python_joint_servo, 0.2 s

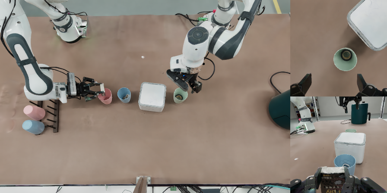R joints 1 26 6 -119 72 106 -141, 498 -226 166, -20 91 -36, 98 20 -4, 43. L joints -15 10 -20 -116 15 128 7, 517 234 232, 11 9 -99, -75 -65 -14, 84. Camera 873 34 1054, -35 -1 -94, 0 100 -2
right.servo_j([0.016, 0.459, 0.107, -2.076, 1.261, 1.844, -2.463])
right.gripper.move(0.043)
left.servo_j([-0.259, 0.169, -0.342, -2.026, 0.259, 2.242, 0.128])
left.gripper.move(0.084)

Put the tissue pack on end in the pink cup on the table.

right.servo_j([0.030, 0.565, 0.110, -2.020, 1.259, 1.930, -2.540])
right.gripper.move(0.058)
left.gripper.move(0.085)
